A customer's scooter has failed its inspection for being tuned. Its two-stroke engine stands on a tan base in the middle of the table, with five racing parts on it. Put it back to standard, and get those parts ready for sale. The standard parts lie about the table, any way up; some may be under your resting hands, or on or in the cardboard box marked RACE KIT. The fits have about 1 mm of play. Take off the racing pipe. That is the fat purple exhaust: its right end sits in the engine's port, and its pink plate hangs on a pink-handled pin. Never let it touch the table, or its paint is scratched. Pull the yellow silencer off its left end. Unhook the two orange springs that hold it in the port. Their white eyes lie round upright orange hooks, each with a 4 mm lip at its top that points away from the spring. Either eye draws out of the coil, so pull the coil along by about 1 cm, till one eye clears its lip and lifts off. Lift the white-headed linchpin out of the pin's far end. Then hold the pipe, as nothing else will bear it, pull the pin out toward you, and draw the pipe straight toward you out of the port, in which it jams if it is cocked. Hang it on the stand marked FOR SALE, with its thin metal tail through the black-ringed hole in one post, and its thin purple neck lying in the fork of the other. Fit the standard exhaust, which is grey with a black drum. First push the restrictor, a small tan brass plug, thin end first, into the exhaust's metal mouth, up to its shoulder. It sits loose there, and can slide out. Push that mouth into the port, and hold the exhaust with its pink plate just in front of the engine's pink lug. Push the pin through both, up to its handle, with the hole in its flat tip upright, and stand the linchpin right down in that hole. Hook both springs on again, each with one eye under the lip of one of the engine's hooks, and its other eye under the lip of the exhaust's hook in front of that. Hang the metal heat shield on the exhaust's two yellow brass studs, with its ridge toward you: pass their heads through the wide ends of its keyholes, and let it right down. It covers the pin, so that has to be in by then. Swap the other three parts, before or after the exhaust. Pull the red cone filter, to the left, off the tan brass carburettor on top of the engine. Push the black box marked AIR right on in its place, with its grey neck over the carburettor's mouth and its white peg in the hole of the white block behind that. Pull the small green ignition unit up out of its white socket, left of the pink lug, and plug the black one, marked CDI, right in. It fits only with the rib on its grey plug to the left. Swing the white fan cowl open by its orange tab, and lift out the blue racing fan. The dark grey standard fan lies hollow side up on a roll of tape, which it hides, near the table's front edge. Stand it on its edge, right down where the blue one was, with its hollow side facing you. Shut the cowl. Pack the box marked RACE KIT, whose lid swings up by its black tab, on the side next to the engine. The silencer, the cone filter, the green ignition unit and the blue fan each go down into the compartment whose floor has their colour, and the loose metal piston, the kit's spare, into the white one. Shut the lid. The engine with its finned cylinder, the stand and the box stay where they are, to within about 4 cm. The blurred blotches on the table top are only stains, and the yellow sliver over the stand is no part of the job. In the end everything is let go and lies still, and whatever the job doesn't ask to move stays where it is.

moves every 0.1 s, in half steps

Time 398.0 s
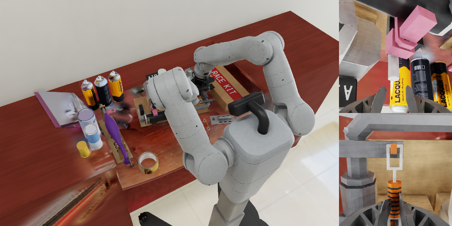C549 R532768510497599510404500472012e580655460 L475748484449566554429502430024e493644398

R500502508492500500490
R500502506490502497490
R500502508492502498490
R500500506
R500500502
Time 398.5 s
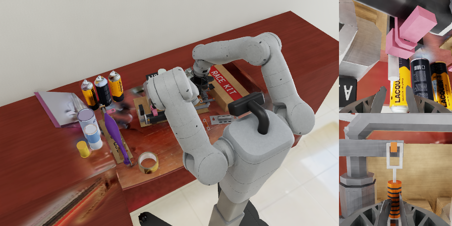C549 R532769510499600504404500472012e580658463 L475748484449566554429502430024e493644398

R502500498e513500509
R502500496e515500509
hold
R502500498
R502500496
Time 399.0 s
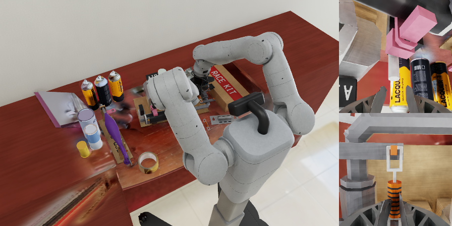C549 R533769510499600504404500472012e581658464 L475748484449566554429502430024e493644398

R502500494
R502500494
R502500494
R502500496e512500507
Re512502507
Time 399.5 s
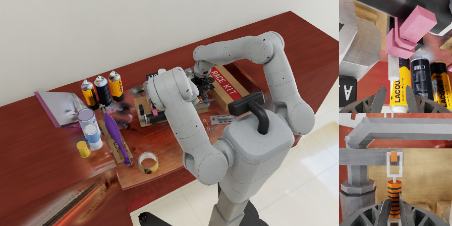C549 R533769509499600504404500472012e582657464 L475748484449566554429502430024e493644398

hold
hold
hold
R500500500500500500514
R500500500500500500514
R500500500500500500511
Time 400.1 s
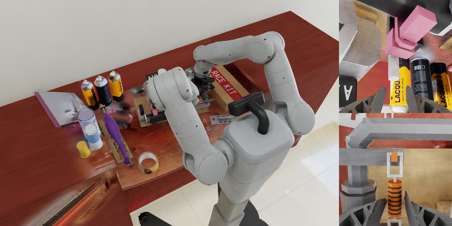C549 R533769509499600504404500472024e583657464 L475748484449566554429502430024e493644398

hold
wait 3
R500474500
R500450500
R498440498
R500448494
